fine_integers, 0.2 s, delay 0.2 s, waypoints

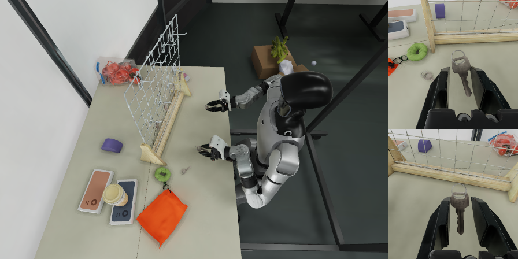R 268 -176 124, 96 8 -28, 9 -100 3, 24. L 282 56 127, 89 -21 -40, -22 -97 0, 24. Camera 276 420 885, 6 -52 -85, -99 -11 0
26810,-17610,12382,-24856,-1433,-18642,2365,28230,5583,12723,25177,-2859,16402,2448

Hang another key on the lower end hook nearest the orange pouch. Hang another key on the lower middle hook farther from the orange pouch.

30452,-17812,18047,-22309,-248,-22595,1884,33140,4508,18685,22662,-2198,19831,1919
